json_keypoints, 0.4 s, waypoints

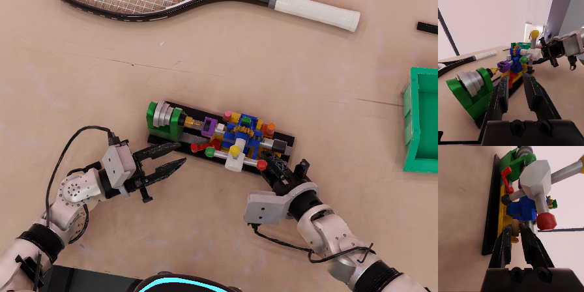R 321 -44 59, 64 66 -39, 53 -2 85, 14. L 292 98 85, 58 -81 4, -81 -58 2, 23. Camera 81 -19 936, 27 6 -96, 22 -98 0
{"right": {"points": [244.2, -123.5, 105.4, 312.0, -43.8, 44.4, 330.3, -44.4, 73.4]}, "left": {"points": [222.8, 195.3, 80.3, 275.0, 85.3, 85.2, 309.7, 109.9, 84.2]}}

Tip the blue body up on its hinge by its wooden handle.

{"right": {"points": [255.6, -124.3, 127.8, 316.5, -43.3, 61.3, 337.5, -44.9, 86.9]}, "left": {"points": [222.7, 195.2, 80.4, 275.0, 85.2, 85.2, 309.8, 110.1, 84.3]}}
